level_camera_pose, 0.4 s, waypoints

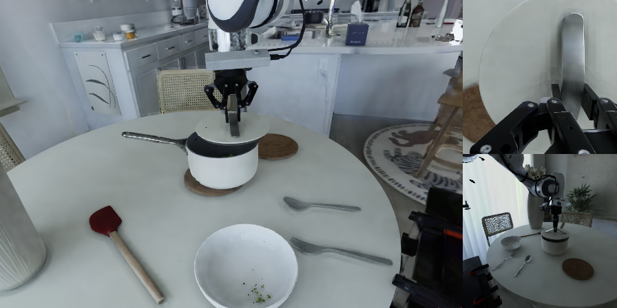R -5 266 658, 2 100 1, -99 2 -11, 23. Camera 450, -2 50 87, 100 3 0
R499566414502600501401502489023

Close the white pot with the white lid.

R493567414501600501401501489000
